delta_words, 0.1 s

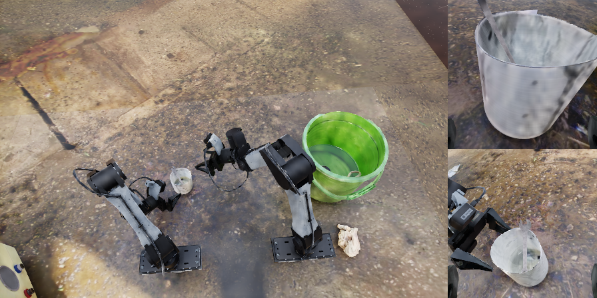R -105 932 516, -90 41 12, 26 29 92, 97. L -257 1090 449, 61 38 70, 79 -15 -60, 98. Camera 1161, -2 86 52, 100 2 0

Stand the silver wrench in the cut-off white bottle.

R right 0 tipaway 0 open 1 L left 12 up 43 near 7 tipaway 8 cw 4 tipleft 2 open 1
